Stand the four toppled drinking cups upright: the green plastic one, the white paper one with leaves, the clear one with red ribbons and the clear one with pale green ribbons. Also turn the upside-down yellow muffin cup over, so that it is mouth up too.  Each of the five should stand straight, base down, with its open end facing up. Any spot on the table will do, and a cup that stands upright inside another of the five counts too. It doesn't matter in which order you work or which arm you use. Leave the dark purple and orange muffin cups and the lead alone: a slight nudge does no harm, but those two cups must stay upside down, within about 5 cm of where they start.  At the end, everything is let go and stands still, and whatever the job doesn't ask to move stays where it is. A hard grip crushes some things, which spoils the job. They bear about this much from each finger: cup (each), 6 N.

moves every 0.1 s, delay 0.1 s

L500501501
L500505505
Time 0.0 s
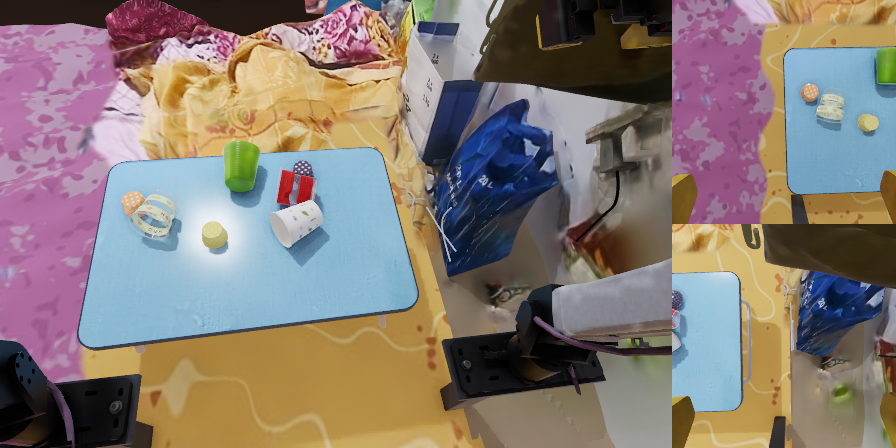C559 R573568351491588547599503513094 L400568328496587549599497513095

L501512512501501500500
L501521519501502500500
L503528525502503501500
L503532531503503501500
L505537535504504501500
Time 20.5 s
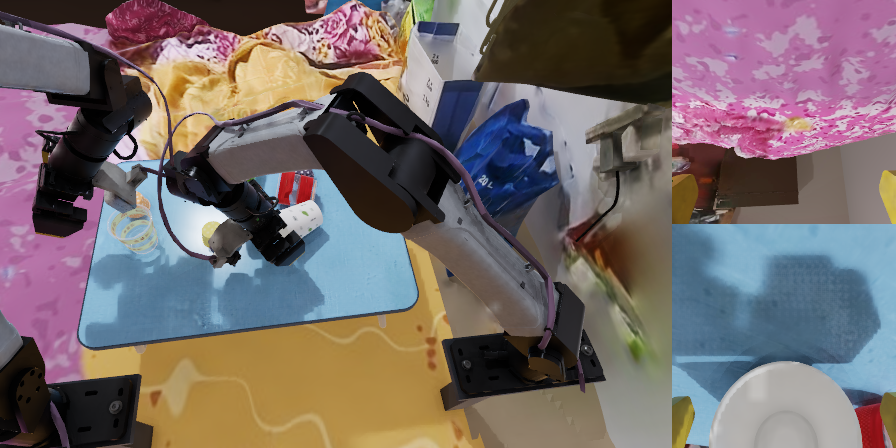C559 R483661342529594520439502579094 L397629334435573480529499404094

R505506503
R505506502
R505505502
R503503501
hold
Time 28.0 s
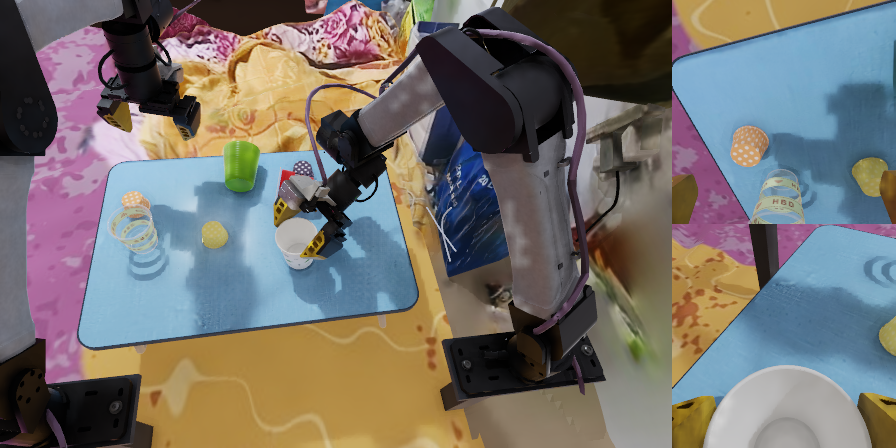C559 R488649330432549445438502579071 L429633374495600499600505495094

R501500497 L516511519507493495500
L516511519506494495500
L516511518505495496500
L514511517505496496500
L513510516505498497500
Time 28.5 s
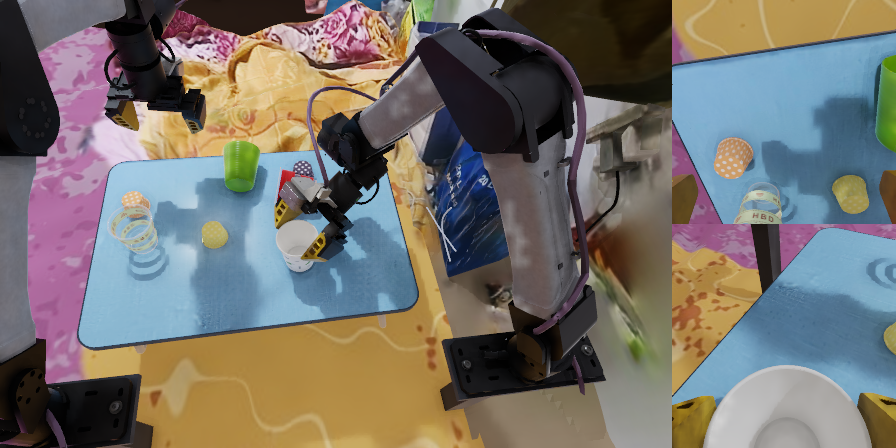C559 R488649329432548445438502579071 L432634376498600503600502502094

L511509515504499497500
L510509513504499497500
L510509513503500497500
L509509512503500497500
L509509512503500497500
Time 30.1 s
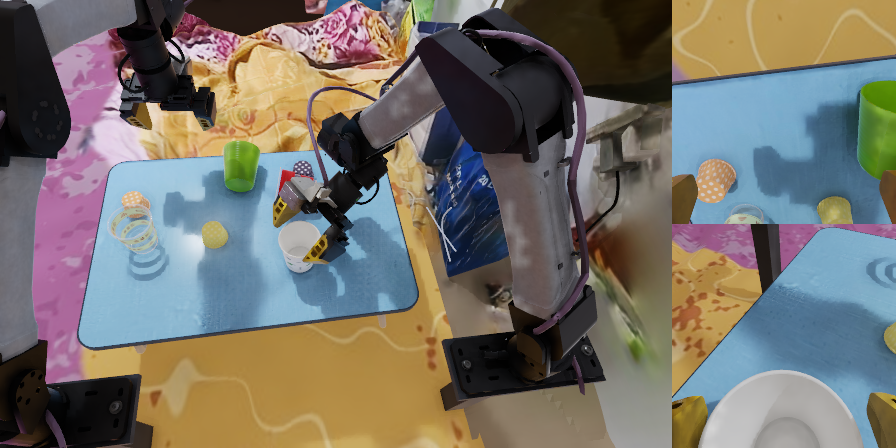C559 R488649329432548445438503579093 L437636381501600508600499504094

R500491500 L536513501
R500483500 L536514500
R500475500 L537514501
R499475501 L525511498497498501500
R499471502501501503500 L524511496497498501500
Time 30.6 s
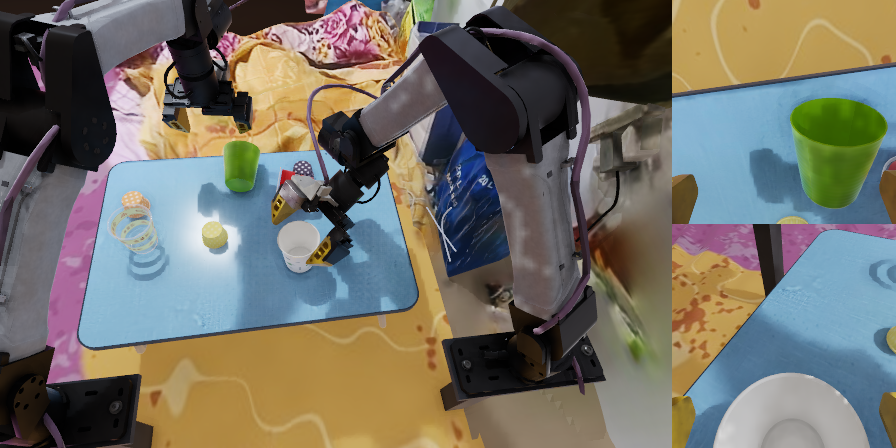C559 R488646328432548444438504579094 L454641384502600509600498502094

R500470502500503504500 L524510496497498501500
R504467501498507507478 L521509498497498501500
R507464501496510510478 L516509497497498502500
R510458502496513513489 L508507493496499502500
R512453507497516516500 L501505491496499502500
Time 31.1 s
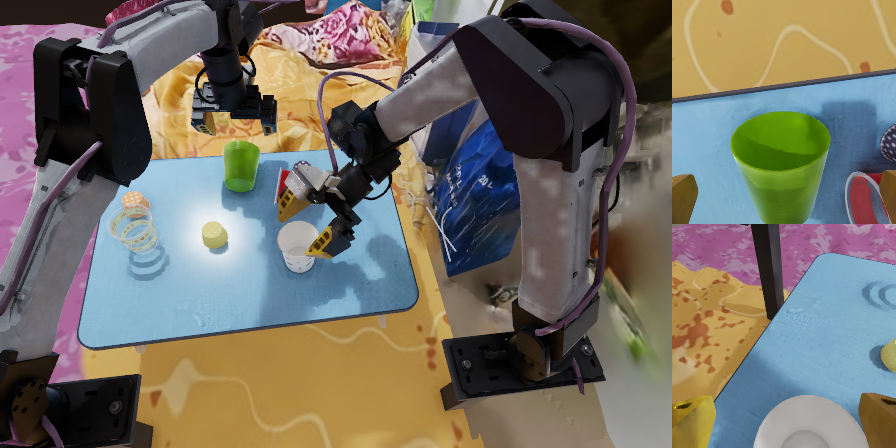C559 R491637326426542448444505583072 L463644385502600509600497503094

R507460508499513514500 L496503493496499502500
R507457509499512515500 L496502494497499502500
R508456510499512515500 L496502495497500502500
R508464507499509512500 L496503494497500502500
R508462509500510512500 L497503496
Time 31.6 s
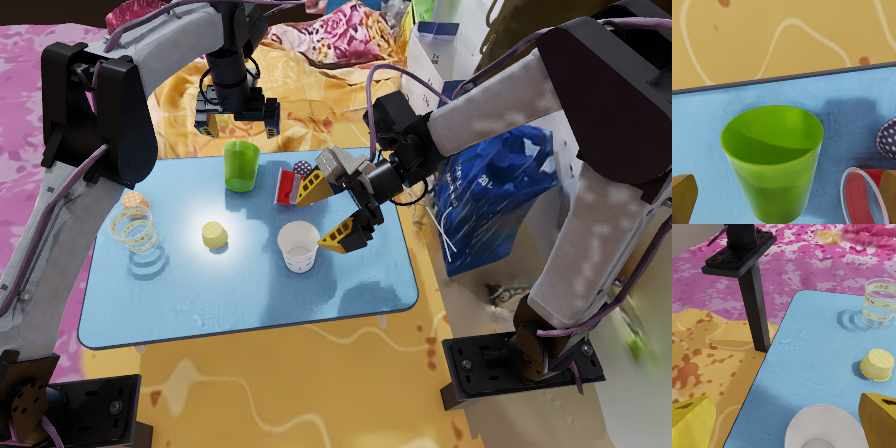C559 R497624325413530460459504591072 L463644384502600507600498503094

R507462509500510513500 L498502497
R511464505499510512500 L498502499
R510462508500510513500
R507463510502509512500
R506467509502508511500
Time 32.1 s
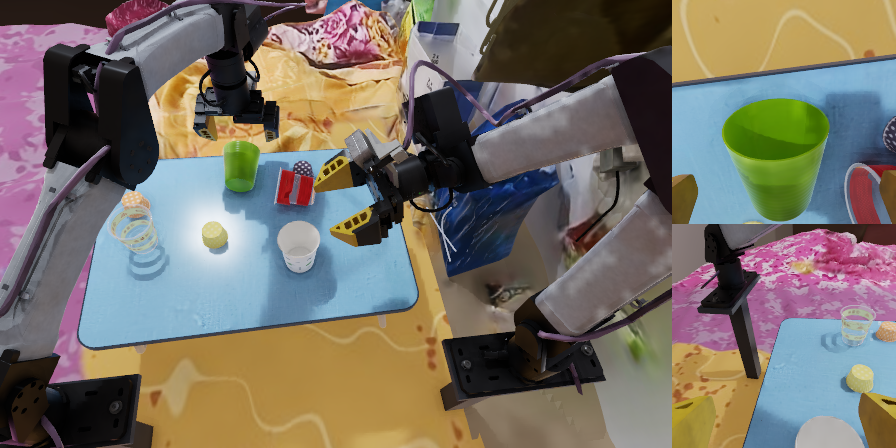C559 R501615324406518470471506596072 L462644383501600505600499503094

R503473509504506509500
R503475509504506509500
R504476508504506509500
R504478507505506508500
R503477508506506508500
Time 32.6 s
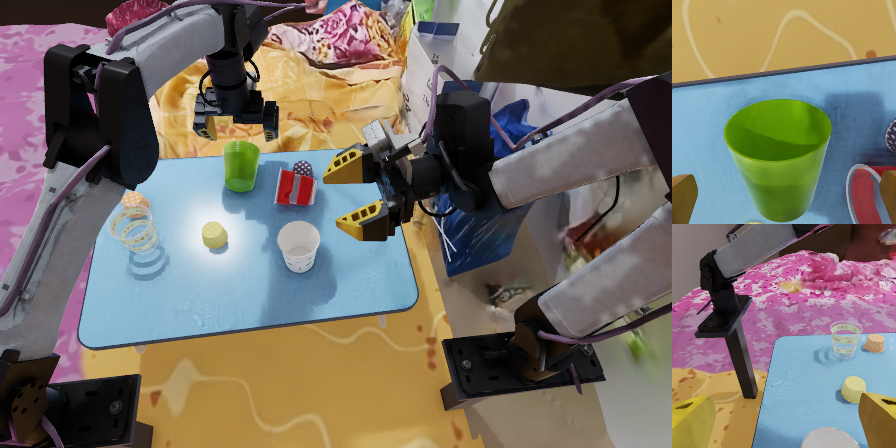C559 R503611324403511476477509597072 L462645383500600506600499503094

R503476508507506508500
R503479508507506507500
R504480508506507507500
R503480509506508507500
R503482509506509507500
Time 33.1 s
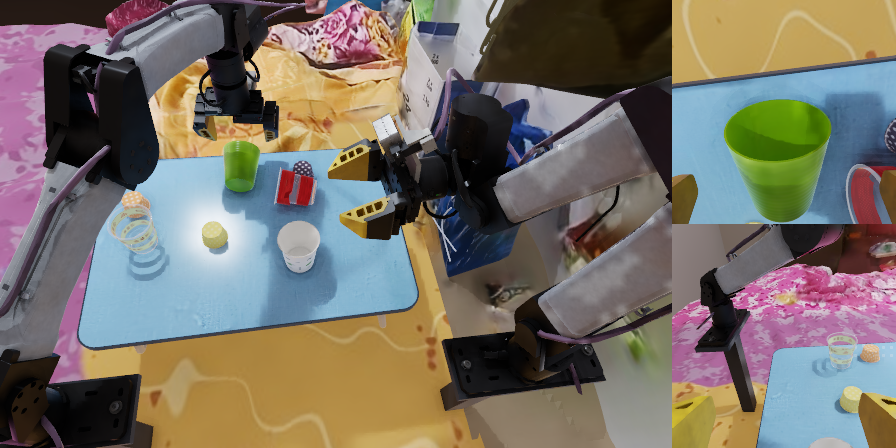C559 R504607324402506479480509598072 L462645383500600506600499503094

R502483511506509507500
R502486512506508506500
R501488512506507504500
R501490512506506503500
R500491511506506503500
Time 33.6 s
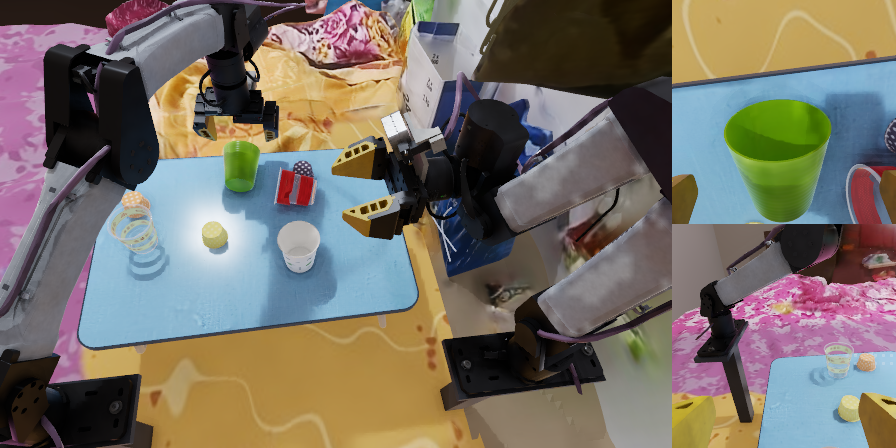C559 R504605323402502481482508598072 L462645383500600506600499503094

R500491511506506503500
R500492511506506503500
R500493509505505502500
R500495506504504502500
R500497504502502501500
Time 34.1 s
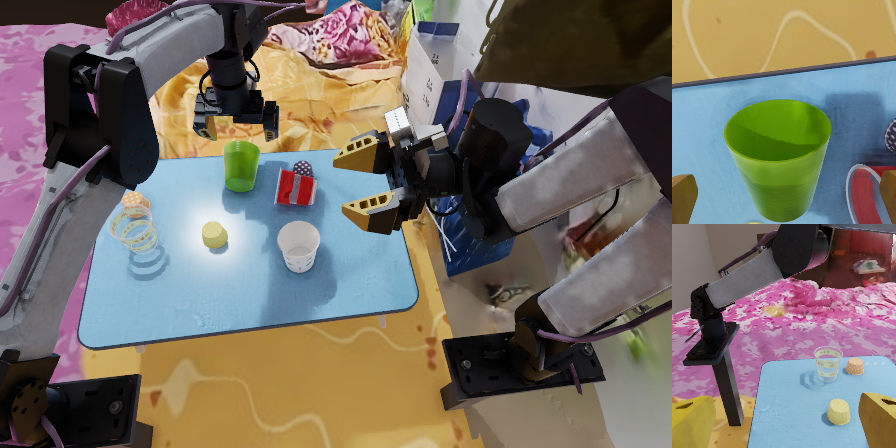C559 R504603326401501486486504599072 L462645383500600506600499503094

R500497502
hold
hold
hold
L498505499
L496510499501499500500
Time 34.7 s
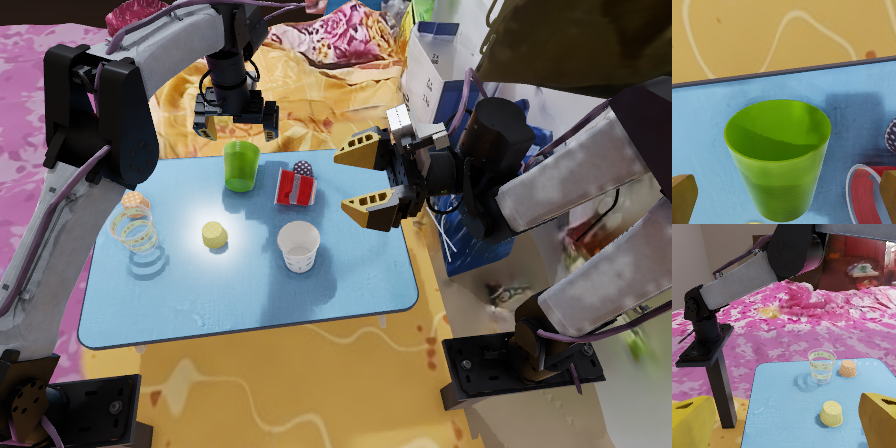C559 R504603326401501487487502599072 L462645383501600506600499503094

L495521498
L496520500501498499500
L498511507505498498500
L499504510506498498500
L499504508505498498500
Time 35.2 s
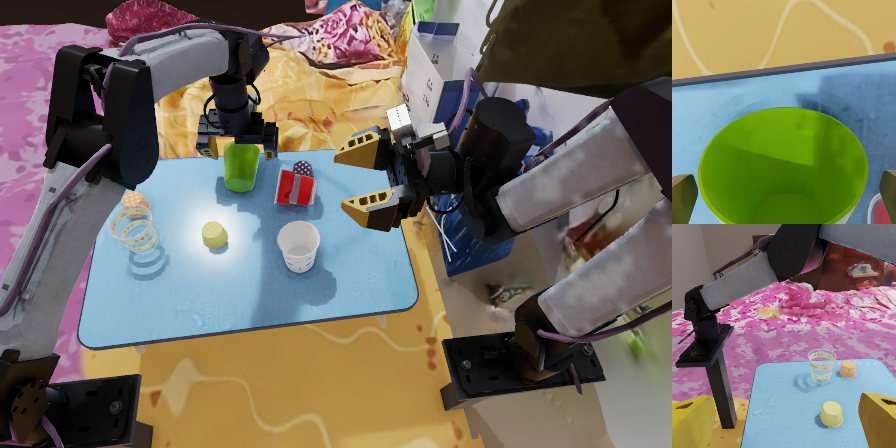C559 R504602326401501487487502599072 L461657381499600502600501503094

L499501507504498499500
L499502506503498499500
L498503503
L497506501
L496509499
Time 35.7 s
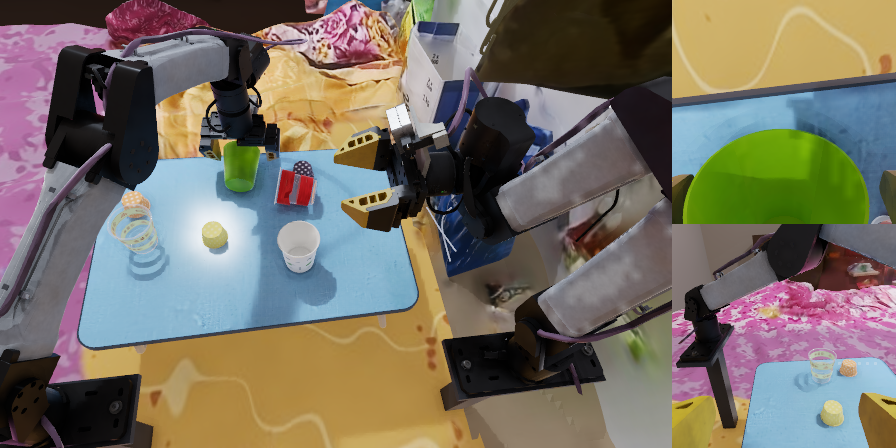C559 R504603326401501487487503599072 L462658383501600507600499504094

L496512498
L496512497
L496510497
L495509496
L495508495
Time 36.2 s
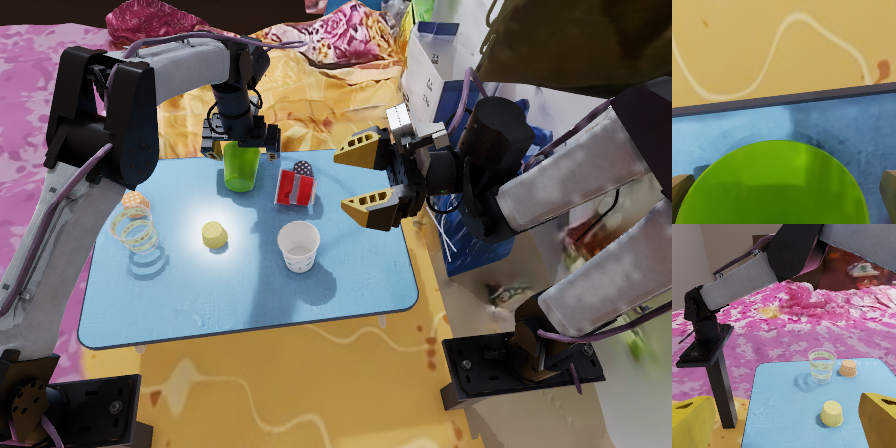C559 R504602326401501487487503599072 L462660384501600508600499504094

L495508495
L495506495
L497502498
hold
hold
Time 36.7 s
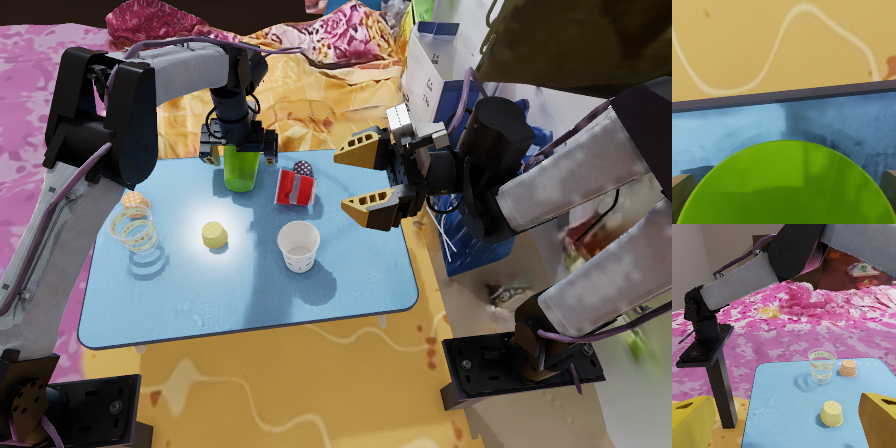C559 R504602326401501487487503599072 L461662382500600506600499505094

hold
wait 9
L500499501501501500478
L500499501501501500478
L500499501501501500488
L501497501
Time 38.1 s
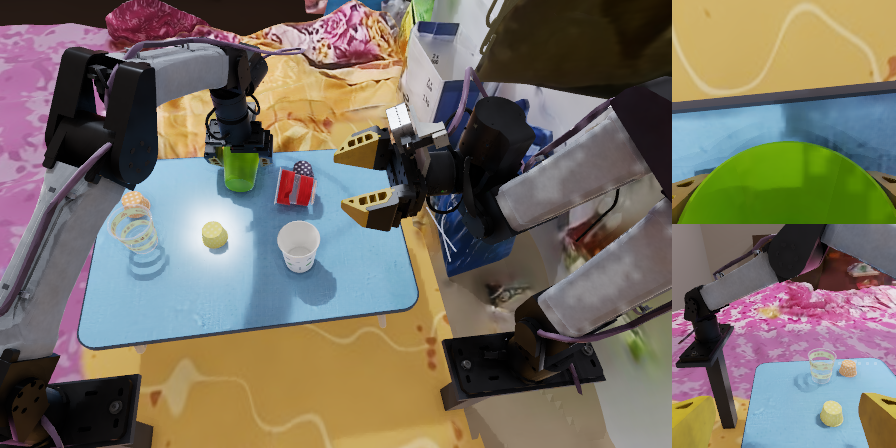C559 R504602326401501487487503599072 L461662382500600506600500505074

L501497501
L501497501
L499489501502500500500
L497481501503499501500
L495477501507497503500
L495472504511496503500
L493468508517494505500
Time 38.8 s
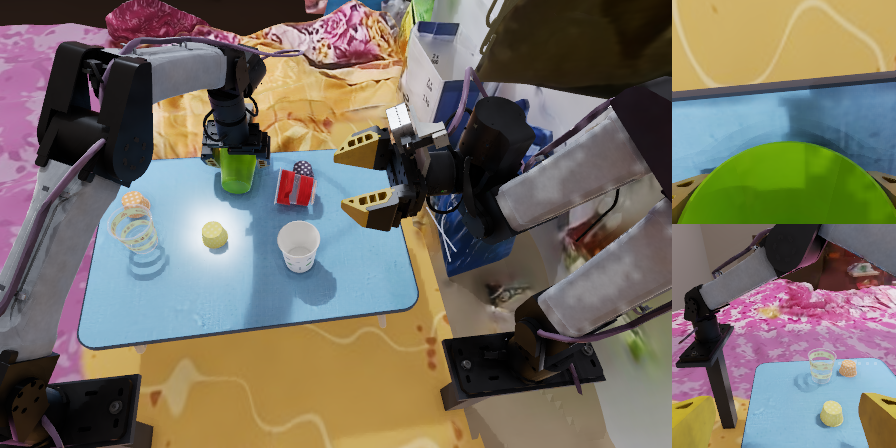C559 R504602326401501487487503599072 L458661379497600506600503506074

L493466514522492505500
L493467516525491506500
L493469517526491506500
L493472518525491506500
L493474519524492505500
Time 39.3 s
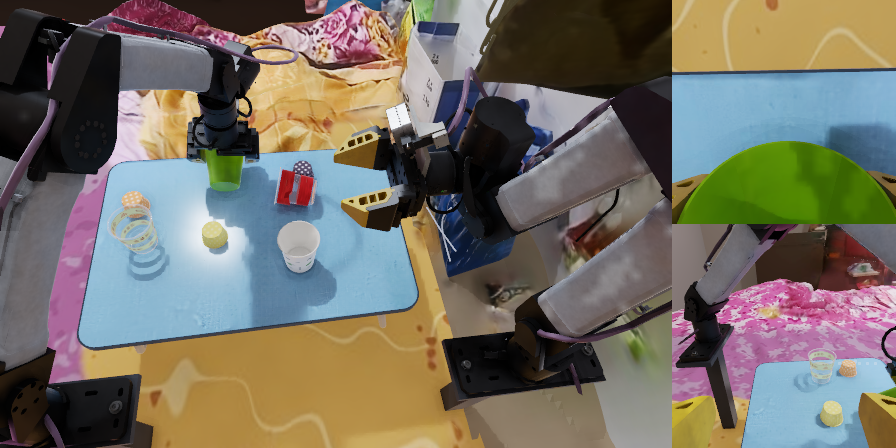C559 R504602326401501487487503599072 L453654378486596525598511515074

L495476519520493504500
L496478517518494503500
L500480516514495501500
L502483513510497500500
L504484512508498499500
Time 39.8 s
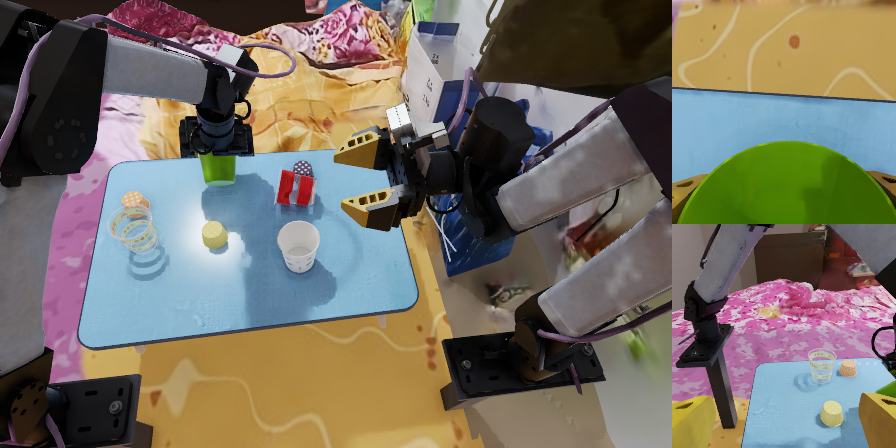C559 R504602326401501487487503599072 L451652380479590538597513522074

L504485510506499499500
L504486508505499499500
L504486508505499499500
L504487507505499499500
L503490507504499499500
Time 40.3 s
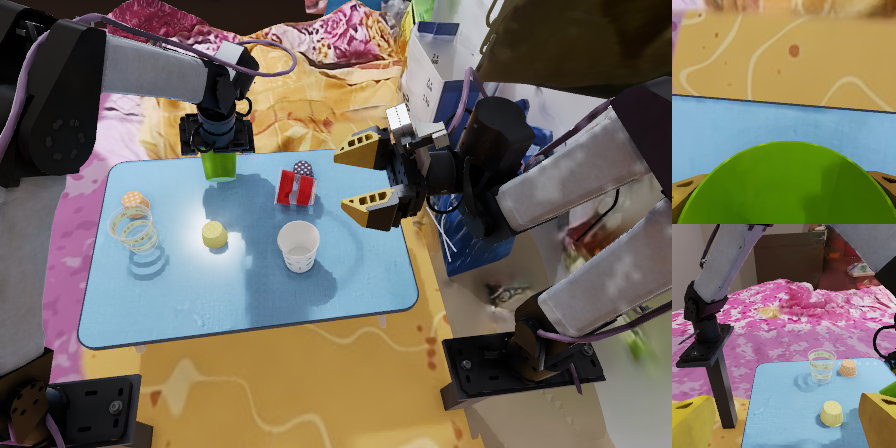C559 R504602326401501487487503599072 L451650381479589541597512523074

L502494505
L500498503
hold
hold
hold
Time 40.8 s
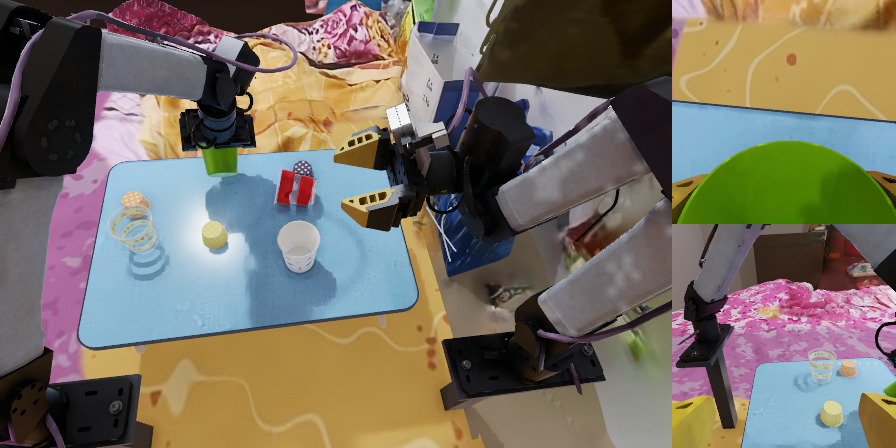C559 R504602326401501487487503599072 L452649382479588543596511524074

hold
hold
L499502499
L499502499
L499502499
L500502499
L500502499
L500502499
L500502499
L500502499
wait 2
L497499499502499502500
L494497499506497503500
L488493498512495505500
L484489496517493507500
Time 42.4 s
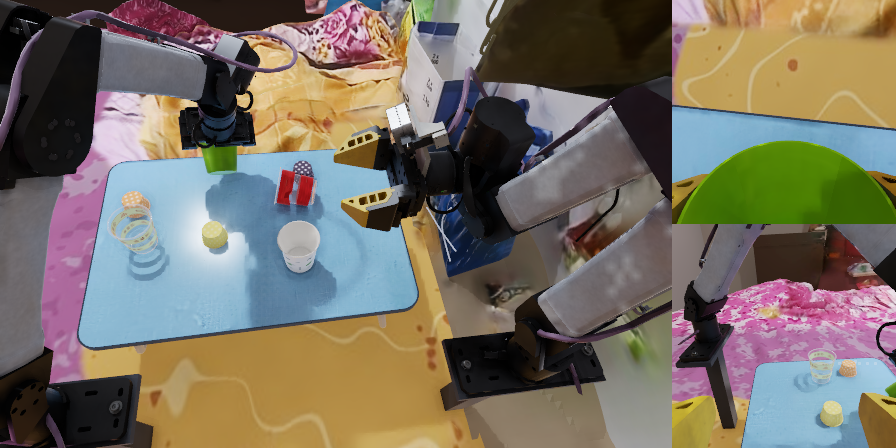C559 R504602326401501487487503599073 L450649382476586545596513526074

L483482499522491508500
L483476504527490509500
L483476506529490509500
L481477505529489509500
L481479505529489509500
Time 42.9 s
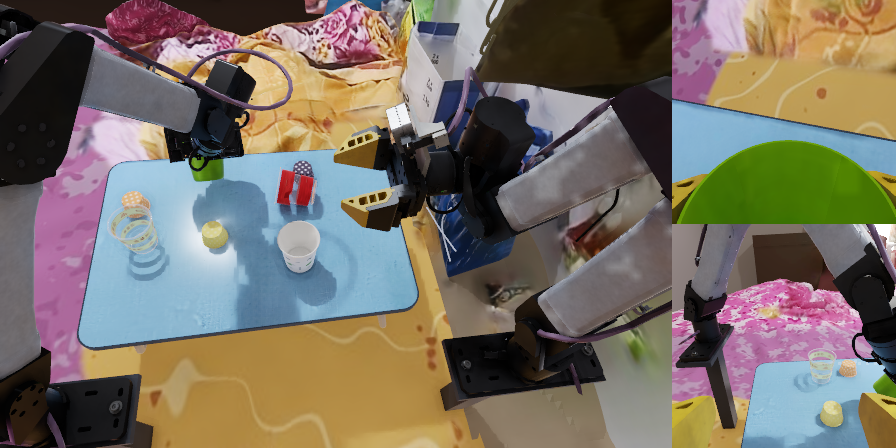C559 R504602326401501487487503599073 L443648379462570560591517538074

L482479505530489509500
L484479503530490508500
L485479502529490508500
L487482501528490508500
L487486500526490509500
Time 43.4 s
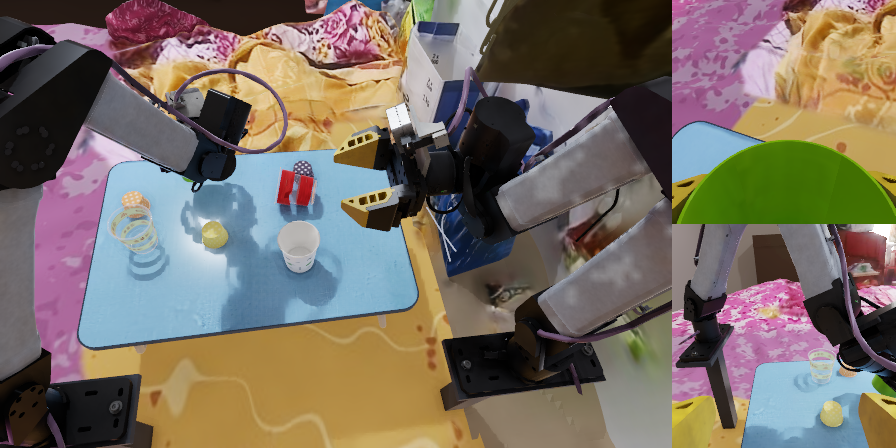C559 R504602326401501487487503599073 L438644380448544573584512553074

L488495497523491509500
L488502493519491509500
L490503492518492509500
L492501493517493508500
L494501492516494507500
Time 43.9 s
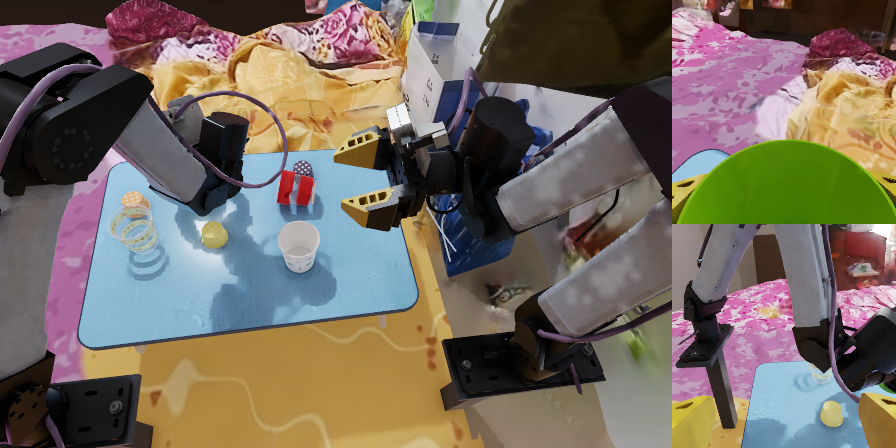C559 R504602326401501487487503599073 L434644380438520576578505563074

L494501492514494506500
L495506492510495505500
L496510493507497503500
L498508495505498502500
L500508497503500501500
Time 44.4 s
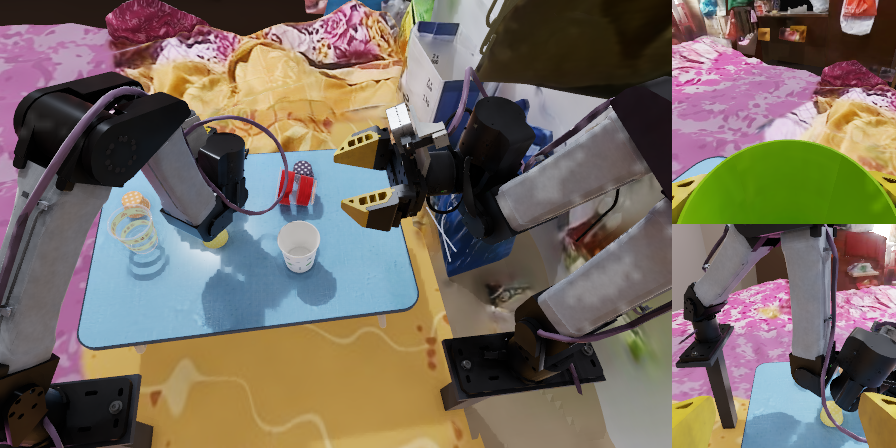C559 R504602326401501487487503599073 L433646379433507573574502568074

L501510497
L501513497
L501517497
L501518496
L501517497
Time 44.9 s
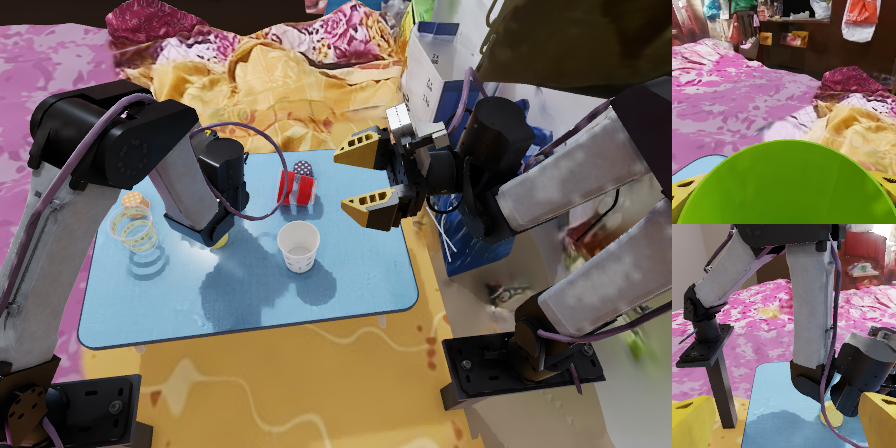C559 R504602326401501487487503599073 L433648379432506573573500568074

L501513496
L501510496
L501508496
L501509496
L501509496
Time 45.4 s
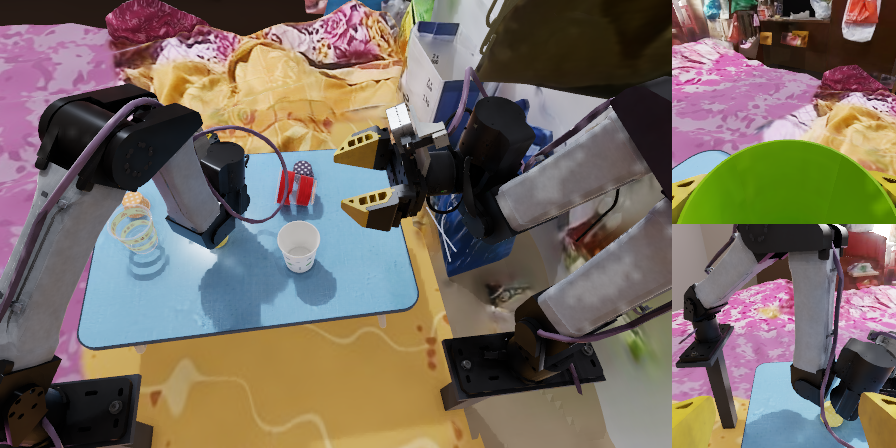C559 R504602326401501487487503599073 L433650379432505573573500568074

L500508497
L500506498
L500502499
hold
hold
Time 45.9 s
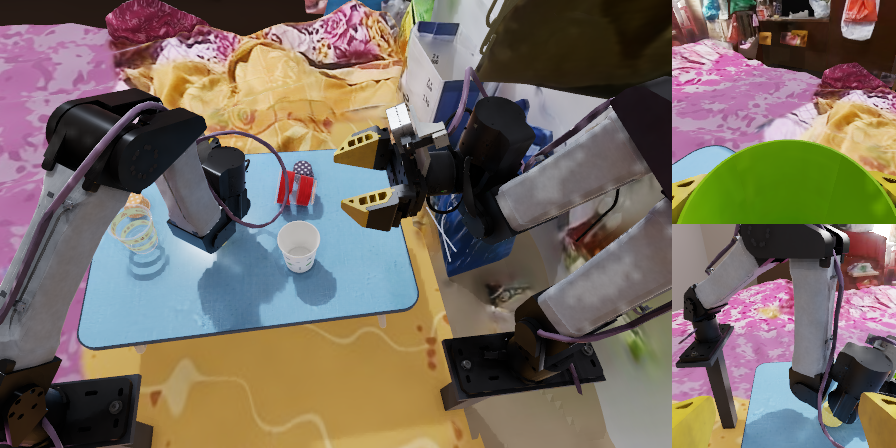C559 R504602326401501487487503599073 L433651379432505574574501568074

L500502499
hold
hold
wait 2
L500501500500500500521
L500500500500500500521
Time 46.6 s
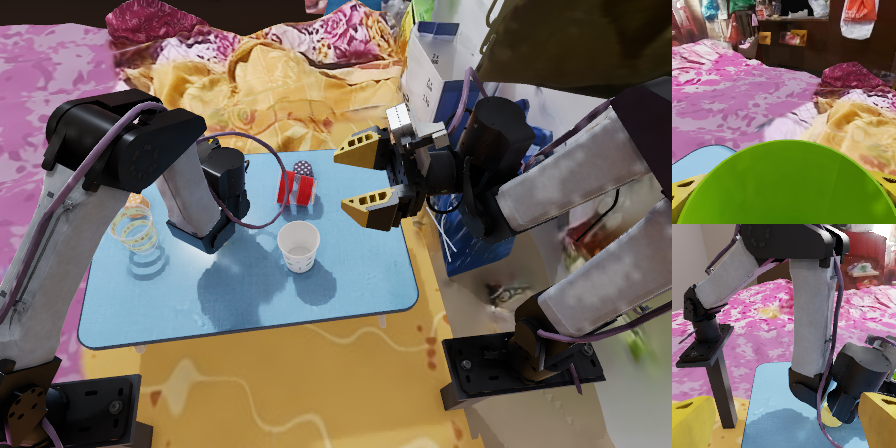C559 R504602326401501487487503599073 L433651378433506574574501567082

L500500500500500500512
hold
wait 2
L500489500
L500477500
L501471500499502500500
